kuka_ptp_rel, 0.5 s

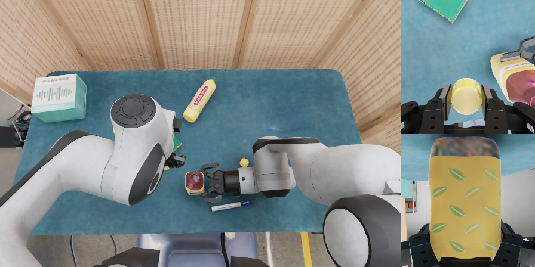R joints -12 32 16 -141 82 106 -36, 348 22 87, -13 98 -14, -99 -13 1, 58. L joints 5 -21 -25 -148 -12 127 -50, 380 108 239, -3 0 -100, -11 -99 0, 31. Camera 242 -6 876, 35 3 -94, 8 -100 0

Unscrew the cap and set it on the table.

R: PTP_REL {A1 -0.14, A2 -0.02, A3 0.00, A4 0.00, A5 0.00, A6 0.02, A7 0.00}
R: GRIP(85.0)
L: PTP_REL {A1 3.33, A2 6.15, A3 2.17, A4 -1.78, A5 2.87, A6 7.16, A7 3.68}
L: GRIP(0.0)
